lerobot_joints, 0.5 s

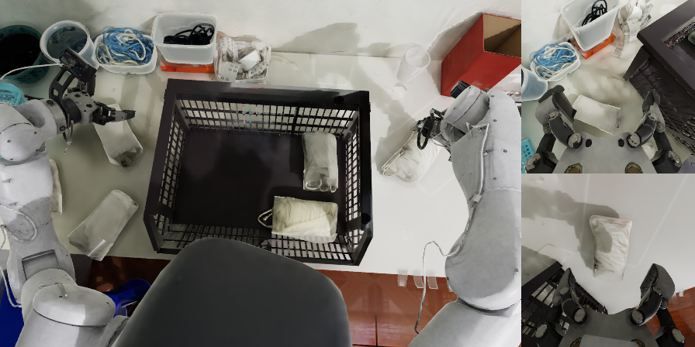R joints -148 72 113 -45 66 22 55, 624 -344 128, 26 -9 -96, -32 -95 0, 119. L joints 77 -50 -124 -106 24 -29 -80, 459 447 211, 76 -30 -58, -37 -93 0, 120. Camera 170 -13 923, 28 9 -96, 30 -95 0
{"right_j1.pos": -148.5, "right_j2.pos": 71.9, "right_j3.pos": 112.9, "right_j4.pos": -44.9, "right_j5.pos": 66.2, "right_j6.pos": 21.6, "right_j7.pos": 55.2, "right_grip.pos": 99, "left_j1.pos": 76.9, "left_j2.pos": -50.0, "left_j3.pos": -123.5, "left_j4.pos": -105.7, "left_j5.pos": 24.2, "left_j6.pos": -29.2, "left_j7.pos": -80.3, "left_grip.pos": 100}

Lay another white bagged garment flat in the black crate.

{"right_j1.pos": -154.0, "right_j2.pos": 70.9, "right_j3.pos": 114.4, "right_j4.pos": -47.8, "right_j5.pos": 68.6, "right_j6.pos": 24.7, "right_j7.pos": 46.4, "right_grip.pos": 100, "left_j1.pos": 76.9, "left_j2.pos": -50.0, "left_j3.pos": -123.5, "left_j4.pos": -105.7, "left_j5.pos": 24.2, "left_j6.pos": -29.2, "left_j7.pos": -80.3, "left_grip.pos": 100}
